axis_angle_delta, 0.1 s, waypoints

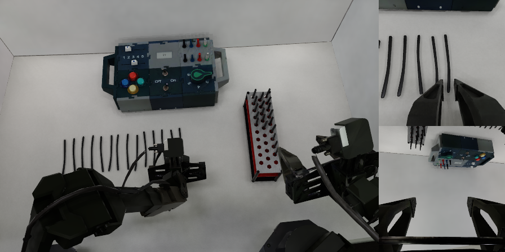R 168 -247 385, 79 22 -57, -23 97 6, 71. L 298 -22 39, 72 -7 -69, -6 -100 4, 13. Camera -31 -39 931, 43 -2 -90, -9 -100 -2

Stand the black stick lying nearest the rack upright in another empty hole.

right position: 0.0 0.0 0.1
left position: 0.3 -0.4 -1.2; rotation: 0.78 -0.40 -0.48 2.4; gripper: 1.4
